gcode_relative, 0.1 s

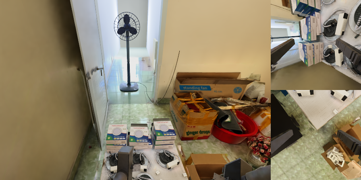R 374 -295 150, 20 29 -94, 82 -57 0, 92. L 510 22 164, 78 -16 -61, -61 2 -79, 83. Base. Head 0 30. Camera 134 -2 767, 86 1 -51, 1 -100 0

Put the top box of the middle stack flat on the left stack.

T2 G91 G1 X0.0 Y0.0 Z0.0 A0.0 B0.0 C0.0 S81.3
M100 (base) 4.8 0.8 0.0
